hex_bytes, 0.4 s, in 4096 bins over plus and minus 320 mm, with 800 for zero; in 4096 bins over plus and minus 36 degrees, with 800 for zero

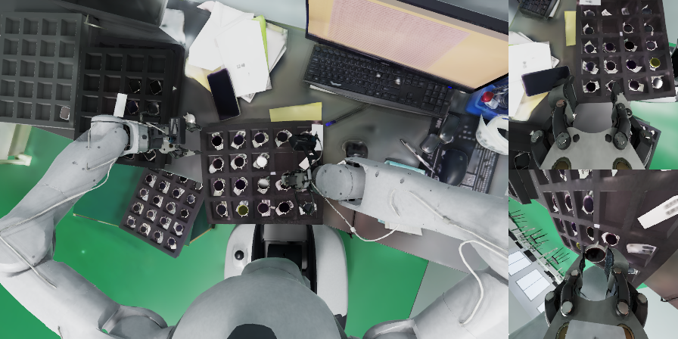R -33 877 -34, -58 81 0, 81 58 3, 37. L -299 849 80, 78 63 1, 1 1 -100, 60. Camera 991, -15 99 -1, 99 15 0

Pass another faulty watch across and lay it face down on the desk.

85F71483EB71812806C088C98C687B7F9B787FF812
